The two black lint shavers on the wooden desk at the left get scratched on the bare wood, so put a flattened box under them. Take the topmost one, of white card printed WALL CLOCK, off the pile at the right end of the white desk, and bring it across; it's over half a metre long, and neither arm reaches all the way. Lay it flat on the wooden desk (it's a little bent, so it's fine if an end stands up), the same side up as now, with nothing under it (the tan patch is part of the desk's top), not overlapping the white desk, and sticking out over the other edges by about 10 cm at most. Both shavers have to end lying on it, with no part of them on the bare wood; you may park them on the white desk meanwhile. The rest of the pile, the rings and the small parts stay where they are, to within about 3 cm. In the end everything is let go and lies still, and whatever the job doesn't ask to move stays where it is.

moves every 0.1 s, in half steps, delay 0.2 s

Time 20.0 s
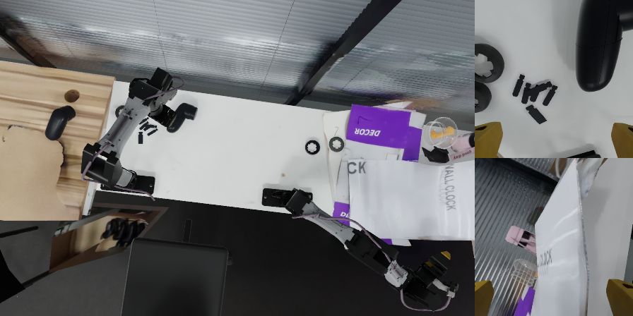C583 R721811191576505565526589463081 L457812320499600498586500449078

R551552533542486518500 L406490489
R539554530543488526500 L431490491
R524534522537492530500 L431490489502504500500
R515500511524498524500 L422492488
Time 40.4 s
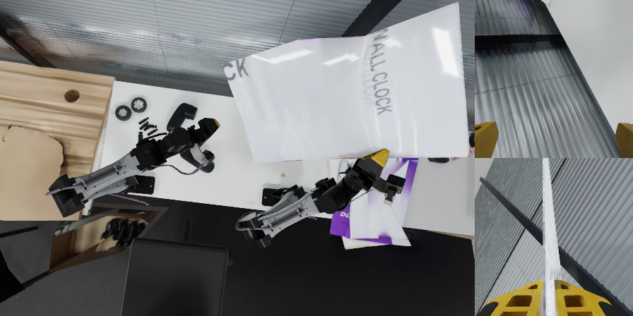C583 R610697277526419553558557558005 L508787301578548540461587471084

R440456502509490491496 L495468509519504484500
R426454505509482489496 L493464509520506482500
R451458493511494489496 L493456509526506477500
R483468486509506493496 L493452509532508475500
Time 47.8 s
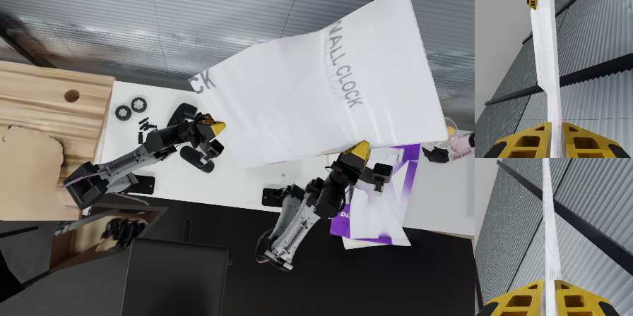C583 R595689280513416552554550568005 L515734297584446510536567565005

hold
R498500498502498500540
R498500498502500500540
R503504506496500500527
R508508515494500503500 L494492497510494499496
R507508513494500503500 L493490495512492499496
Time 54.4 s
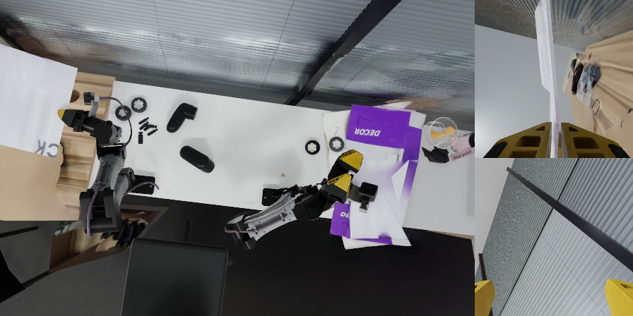C583 R594705268514414548554548569079 L382787316408494538503597522005

L484576506481490488496
L484574500483488488496
L483578496481484488496
L485570495483484488496
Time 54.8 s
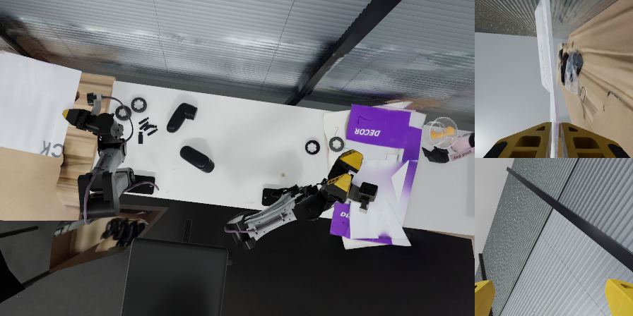C583 R594705268514414548554548569079 L380801317406505534508600506005

L488562497493488487496
L490550497503490486496
L492550497505490485496
L494544499507492487496
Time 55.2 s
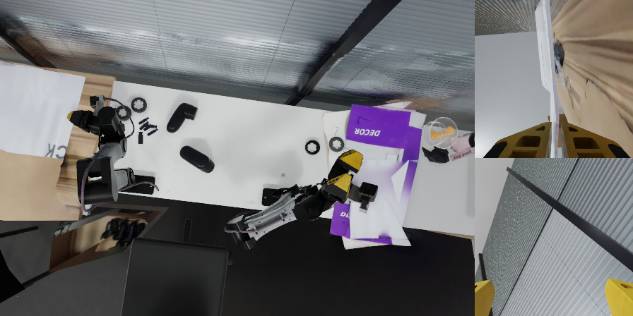C583 R594705268514414548554548569079 L379814317405517528515598490005

L494534501509494489496
L494528501507494491496
L494526499507494491496
L494524499505494493496
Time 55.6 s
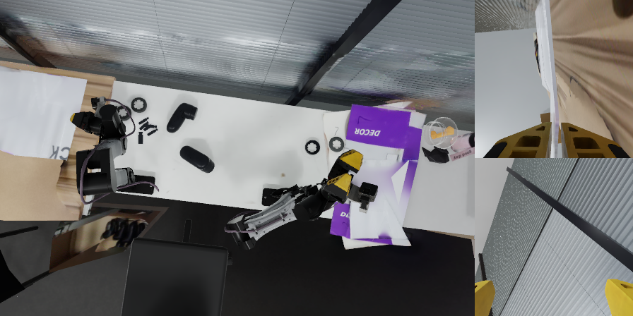C583 R594705268514414548554548569079 L379820317406522527520597490005

L492522497505494493496
L492522497503494494496
L494520497503494494496
L494518499504494496496
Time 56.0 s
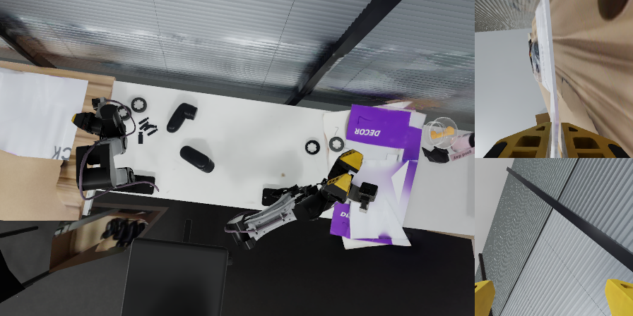C583 R594705268514414548554548569079 L379823317407525526523597490005

L494512497504494498496
L494508497506494497496
L493508495506494497496
L493508495506494497496
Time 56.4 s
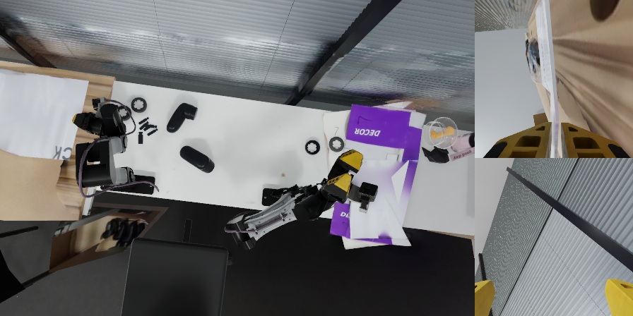C583 R594705268514414548554548569079 L379825317407526526524596489005

L493508495506494497496
L493506495506496497496
L495506494504496498496
L498504496
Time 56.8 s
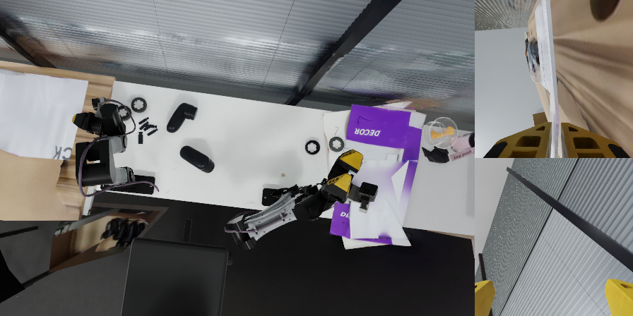C583 R594705268514414548554548569079 L379825317407526525525596491005

L500504498
L500504498
L500504496
L500504498
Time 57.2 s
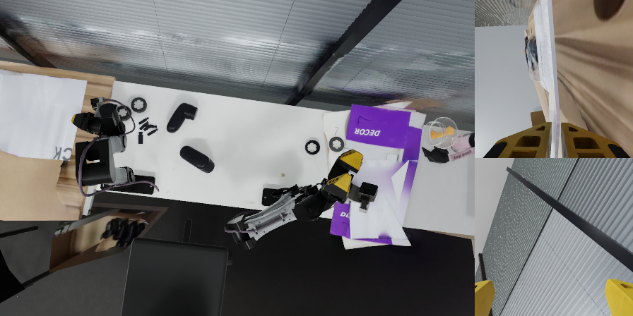C583 R594705268514414548554548569079 L378825317407526525525597493005

L500504498
hold
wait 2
L502504498500500498518
L502508500500500496518
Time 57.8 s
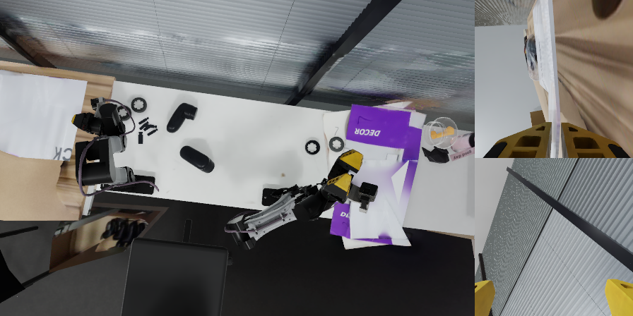C583 R594705268514414548554548569079 L378826316407527524525596492005

L502520502496502482521
L503530506493504471509
L517524512500504462511
L533512525508506461507
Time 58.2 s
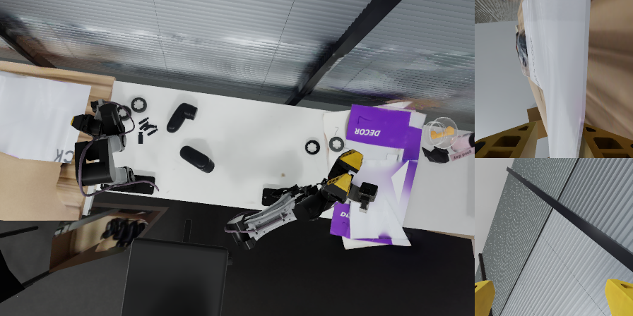C583 R594705268514414548554548569079 L378832312409537518534593483030

L558498522515506468505
L578488518516506476500
L570482519519504486500
L556442523520502480515
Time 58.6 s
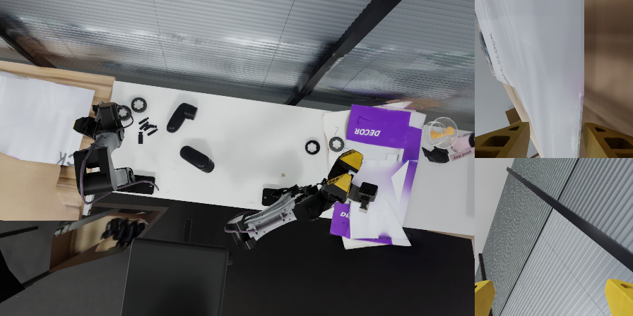C583 R594705268514414548554548569079 L385835309417554514550583477038

L550404517516500474515
L561378528517504466521
L572380539516506460514
L586422540510510459511
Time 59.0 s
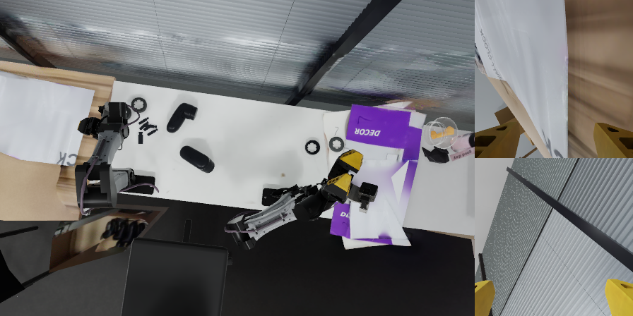C583 R594705268514414548554548569079 L391826307422561511558578478056

L598458541506514459505
L600484534502514462500
L601498530496516464500
L603502528497516466500
